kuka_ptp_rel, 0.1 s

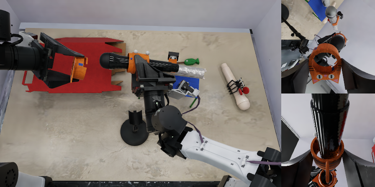R joints 54 87 50 55 48 85, 345 2 333, 98 10 18, 16 16 -97, 60. L joints 1 93 114 -82 45 -65, 314 171 362, 35 -70 -62, 64 -30 70, 62. Camera 13 10 862, 41 -3 -91, 0 -100 3

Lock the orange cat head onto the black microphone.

R: PTP_REL {A1 0.02, A2 0.11, A3 -0.08, A4 0.40, A5 0.02, A6 -0.11}
R: GRIP(40.0)
L: PTP_REL {A1 -0.36, A2 0.64, A3 0.61, A4 1.04, A5 0.26, A6 -1.89}
L: GRIP(44.6)
